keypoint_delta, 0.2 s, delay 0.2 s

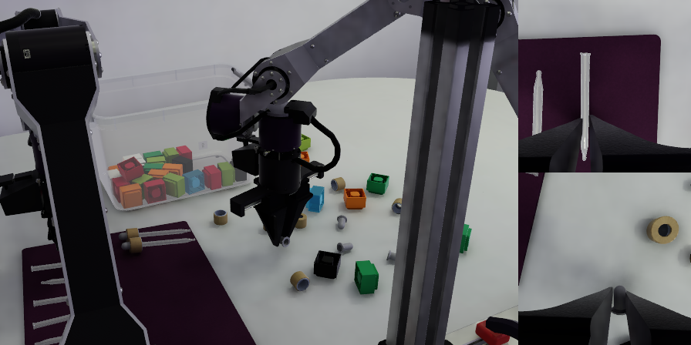R 30 490 753, 1 100 -1, 72 0 69, 10. L -258 503 717, -1 100 1, -25 -1 97, 5. Camera 518, 0 46 89, 100 0 0

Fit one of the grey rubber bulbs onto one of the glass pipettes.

R501497499505500509491500495 L501502499501500492498500501
